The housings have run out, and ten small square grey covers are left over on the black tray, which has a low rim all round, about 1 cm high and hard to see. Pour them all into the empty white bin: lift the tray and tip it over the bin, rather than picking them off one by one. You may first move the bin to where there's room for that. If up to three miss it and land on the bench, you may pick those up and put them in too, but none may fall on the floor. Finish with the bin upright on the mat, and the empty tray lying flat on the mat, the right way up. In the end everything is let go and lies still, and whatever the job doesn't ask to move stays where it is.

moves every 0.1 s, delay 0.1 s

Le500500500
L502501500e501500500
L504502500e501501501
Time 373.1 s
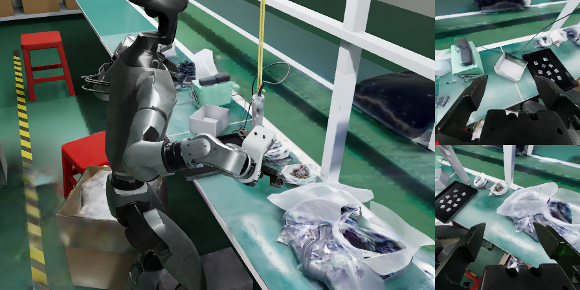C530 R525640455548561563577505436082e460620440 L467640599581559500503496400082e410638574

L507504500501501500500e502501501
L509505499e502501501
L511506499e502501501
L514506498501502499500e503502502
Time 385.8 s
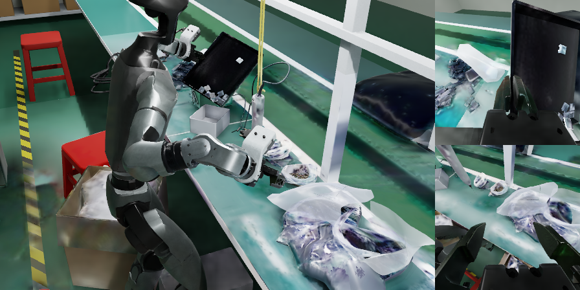C530 R525640455548561563577505436082e460620440 L486638642563546562568505427005e423629590

L501500499501501499496
L501501499501501500496
L501501499501502500496
L502502499
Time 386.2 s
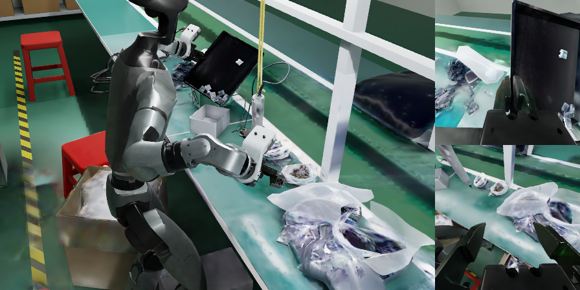C530 R525640455548561563577505436082e460620440 L487637642565544562567505426005e423629590

L502502499501502500496
L502501499
L502499499502502500496
L502500499502502500496
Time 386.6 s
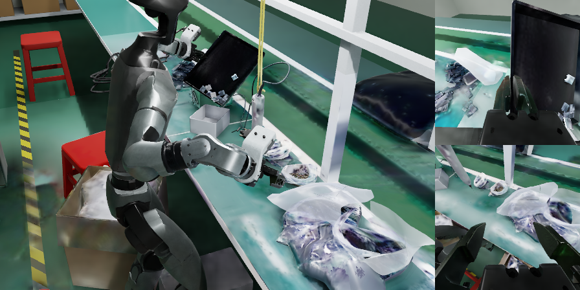C530 R525640455548561563577505436082e460620440 L488637642566543561566505425005e423629590

L502499499503502500496
L501499498
hold
hold
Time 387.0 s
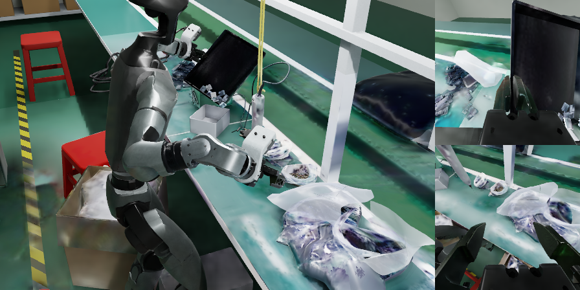C530 R525640455548561563577505436082e460620440 L489636641568541560564507423005e422629590

L499502500
L499503500
L499502500
L499502500
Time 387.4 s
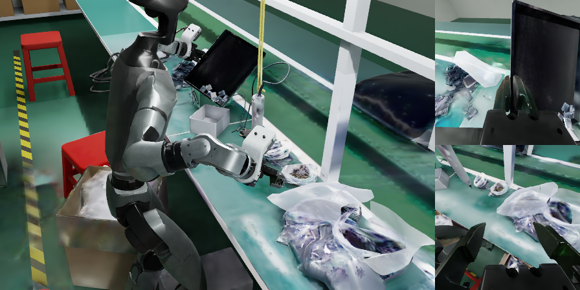C530 R525640455548561563577505436082e460620440 L489636641568542560564507423005e422629590

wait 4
L502496499502502501496
L503491499505503503496
L508485497508504507496
L512481495511505509496
L517480491513506513496
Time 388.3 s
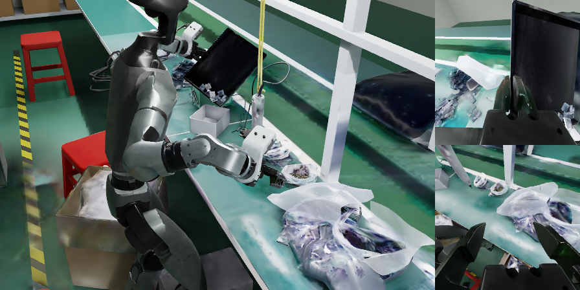C530 R525640455548561563577505436082e460620440 L490633641568541561561515422005e423626591

L521480488514507515496
L523480483515508516496
L522484479515509516496
L518488476516510513496
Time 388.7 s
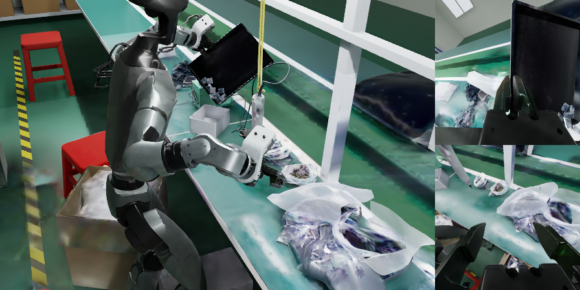C530 R525640455548561563577505436082e460620440 L498625636567541562548539422005e427617595

L515489474516510511496
L511489473515511506496
L508486473515512502496
L504487476514511498496
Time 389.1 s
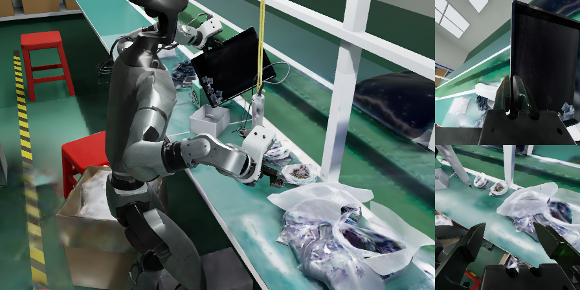C530 R525640455548561563577505436082e460620440 L503622626571538559531558425005e429612596

L501483480513510494496
L499483484510508492496
L497483488508506491496
L498485495505503493496
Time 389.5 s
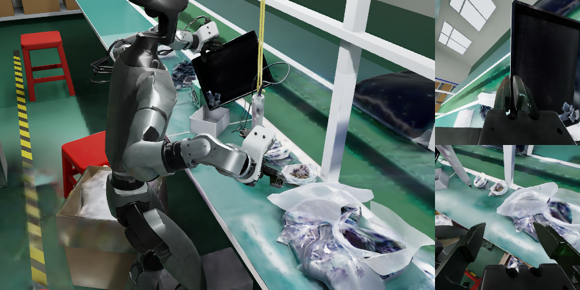C530 R525640455548561563577505436082e460620440 L503620618580529553524566428005e425615595

L499489500503501496496
L499493503502499498496
L499496504
L499497504
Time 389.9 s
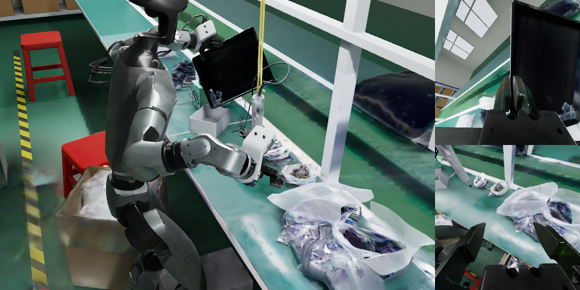C530 R525640455548561563577505436082e460620440 L503617616582525551524567429005e424617594

L499497505
L499497504
L499498503
L500498502
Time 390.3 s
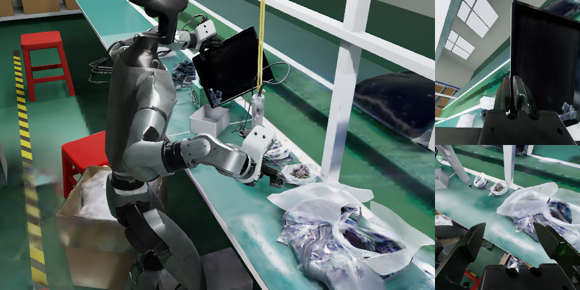C530 R525640455548561563577505436082e460620440 L503617617582524552525567430005e424617594

hold
hold
hold
hold
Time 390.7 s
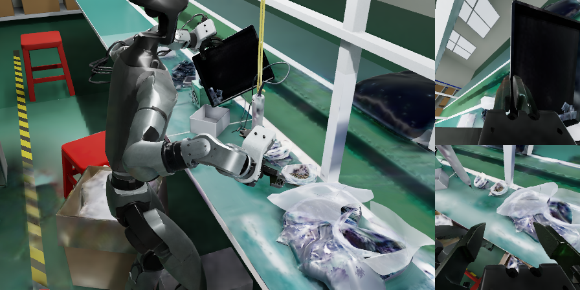C530 R525640455548561563577505436082e460620440 L503616617582523552526567430005e424617594

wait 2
L498500496503502498496
L496500492506504496496
L493498486511507493496
L493493482515509491496
L491491478517510490496
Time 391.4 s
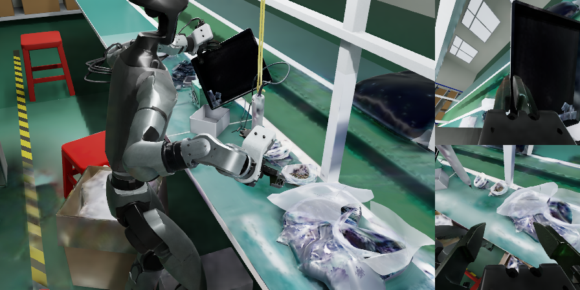C530 R525640455548561563577505436082e460620440 L501618615585517550525570434005e419620592

L491490475517511489496
L489491473516511489496
L489493471515511490496e475500479
L488495471513510490496e477497480
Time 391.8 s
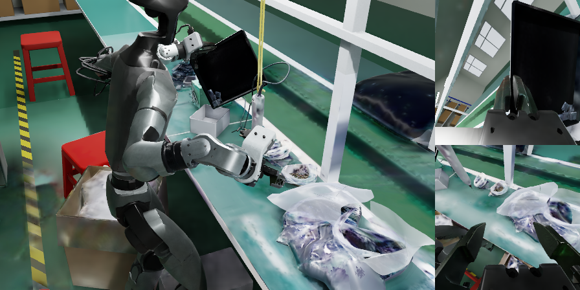C530 R525640455548561563577505436082e460620440 L497616608590498543528579445005e410624584

L487496472512509490496
L485498476510506490496
L484501478509504491496
L483503480507503491496
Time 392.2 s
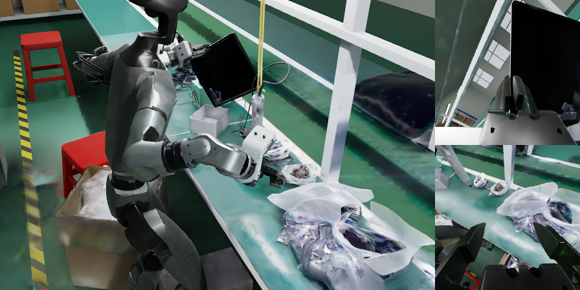C530 R525640455548561563577505436082e460620440 L492615600592482534533583454005e403623577

L483504482506502491496
L484505485505501492496
L486505486504500493496
L488506489503499495496
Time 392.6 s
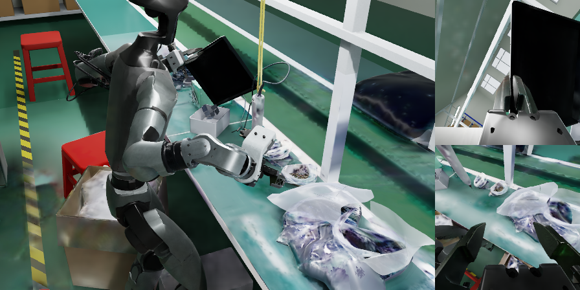C530 R525640455548561563577505436082e460620440 L487615595590469530541583462005e400625571

L490505491502499496496
L494504494
L496503497
L498502499
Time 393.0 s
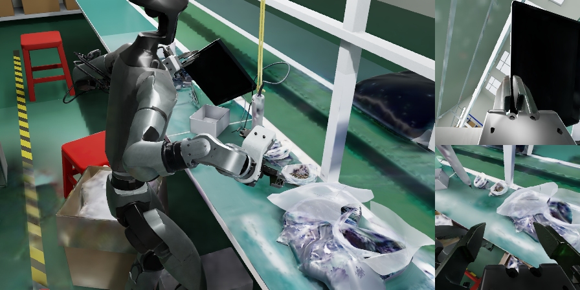C530 R525640455548561563577505436082e460620440 L484616593589463529545582466005e399626569

L498502500497499500496
L498502499497499500496
L498502499497499500496
L498501499
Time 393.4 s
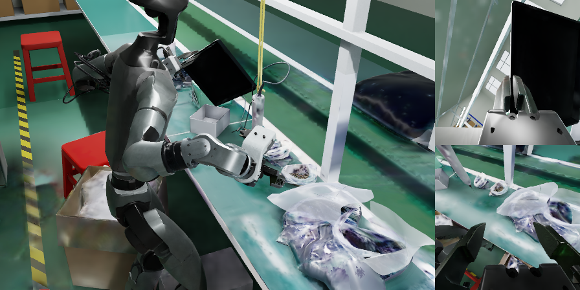C530 R525640455548561563577505436082e460620440 L484617593588464529545582465005e399626568

hold
hold
hold
hold
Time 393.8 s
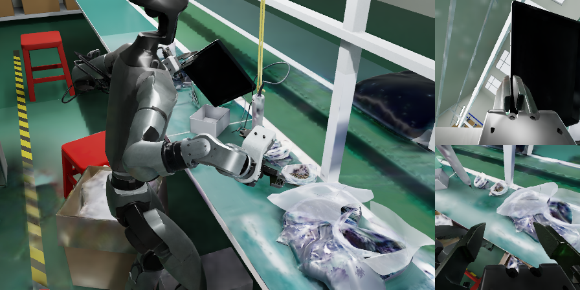C530 R525640455548561563577505436082e460620440 L484617592588464530545582464005e398625568

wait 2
L499497497494503498496
L498493495488506495496
L497492491481509494496
L496492490476510493496
L497500488472511496496
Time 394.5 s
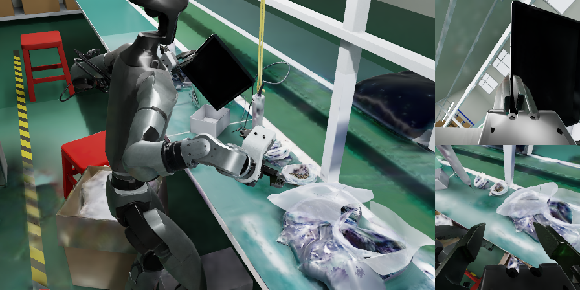C530 R525640455548561563577505436082e460620440 L483615591589465530546573449005e397623567

L497506488470512498496
L498517487469513503496
L499522486469513506496
L501530485470511509496
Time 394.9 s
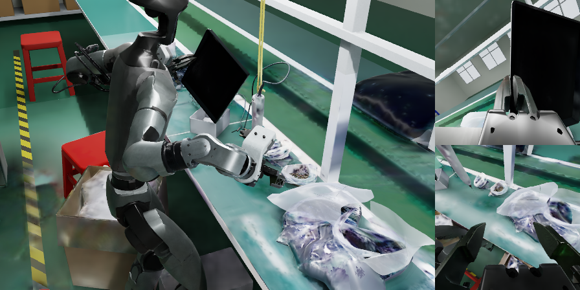C530 R525640455548561563577505436082e460620440 L482619587593476529537550422005e395618566

L502534485471510511496
L502539483471509514496e504484517
L502543483472509516496e507484521
L502545482472508517496
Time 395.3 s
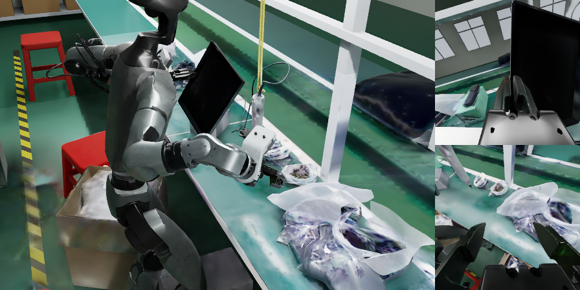C530 R525640455548561563577505436082e460620440 L482632582597500522522524405005e396613569

L501547484473505518496
L501549483475504520496
L501548482476503521496
L502546482477502522496
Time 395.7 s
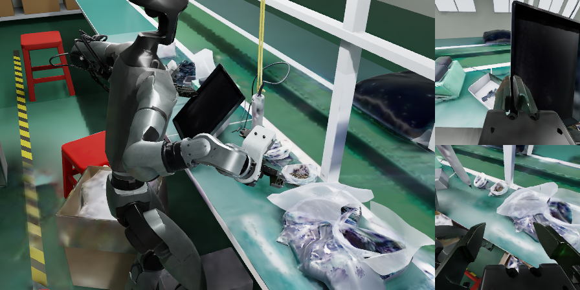C530 R525640455548561563577505436082e460620440 L483647577596527513514497401005e400612576

L503545482478500523496e522509524
L503543483481499523496e524513523
L501543483482498524496
L499541484485497525496
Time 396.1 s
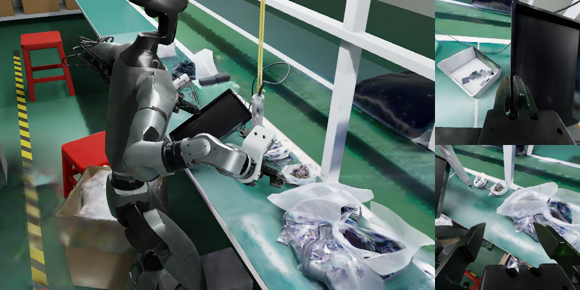C530 R525640455548561563577505436082e460620440 L485661572586551504518478404005e407616584

L498541483487498525496
L497540487490499525496
L498540491492499524496
L498536495494498522496
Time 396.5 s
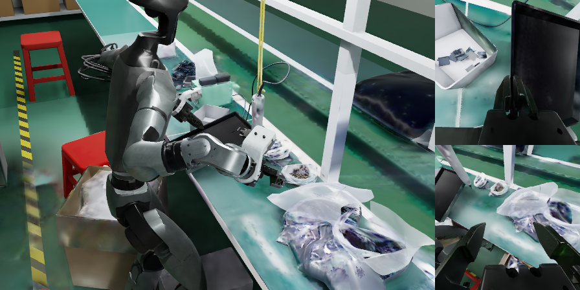C530 R525640455548561563577505436082e460620440 L487674568570572499529471409005e416624588

L499533497495498520496
L498525498497499515496
L499518499499500510496
L499510500500501505496
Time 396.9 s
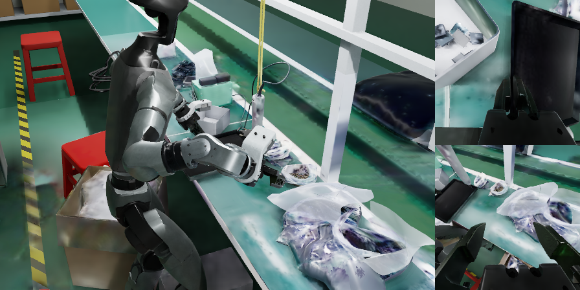C530 R525640455548561563577505436082e460620440 L487683566554584497537473411005e423631589

L501504501
L502500501
L502500501
L502500501
L502500501
L502500501
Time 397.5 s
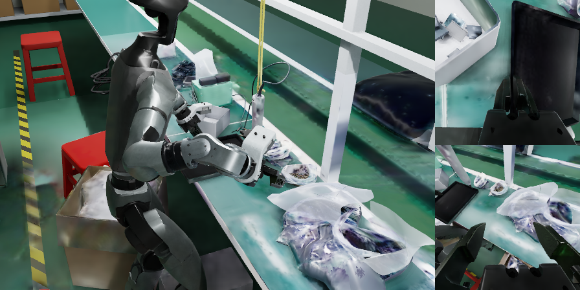C530 R525640455548561563577505436082e460620440 L487685566551586496538474411005e424632588

L501500502
hold
L501500501500500499520
L501499502500500500520
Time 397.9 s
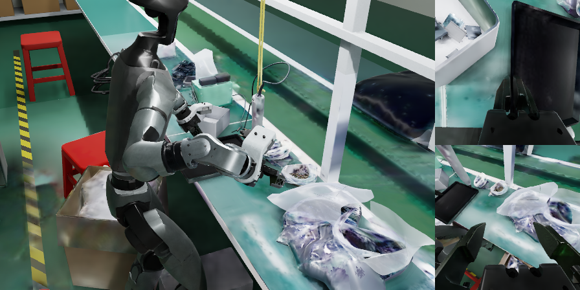C530 R525640455548561563577505436082e460620440 L487685566551586496537474411007e424632589

L501499502501500500515
L501498502
L500495501
L499491501
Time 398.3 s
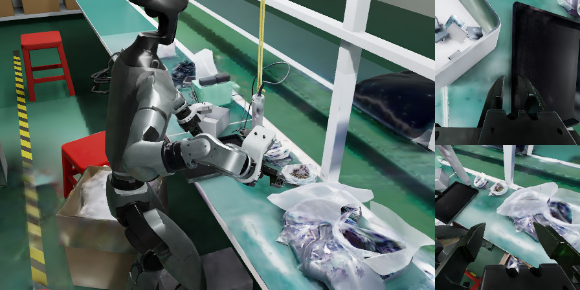C530 R525640455548561563577505436082e460620440 L487685567551586497537474411023e424632589

L497483502500500498500
L496477503500500497500
L497472506502502493500
L499469508504503490500
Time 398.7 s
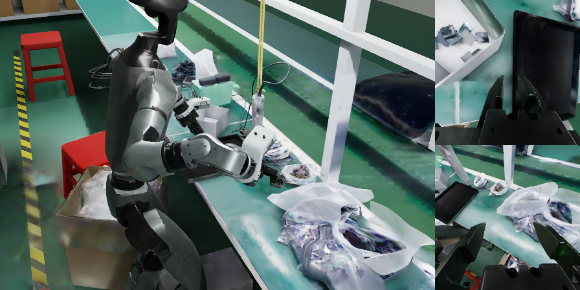C530 R525640455548561563577505436082e460620440 L485680568552586498537475410023e422627590

L500468512508505487500e482472500
L503467515511507485500e481472497
L505468521513510486500
L505469525515512487500
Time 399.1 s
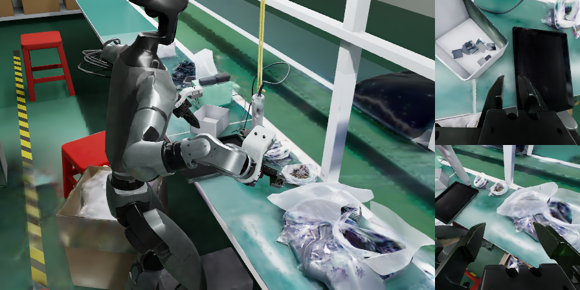C530 R525640455548561563577505436082e460620440 L482672572560580501529479407023e416617591

L504472528515513491540
L502474530515514494540
L500479529514514498540
L496484528512512501526
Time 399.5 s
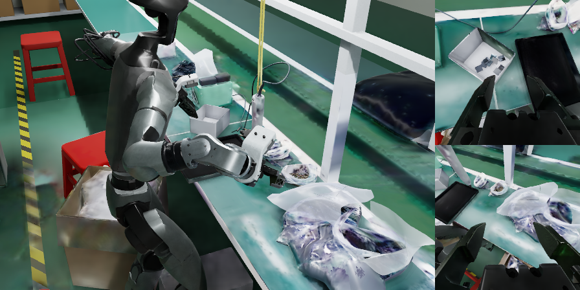C530 R525640455548561563577505436082e460620440 L481664580565576502513492401061e411608589

L497491519508507501514
L499495512504502501505
L500498505
L499500503
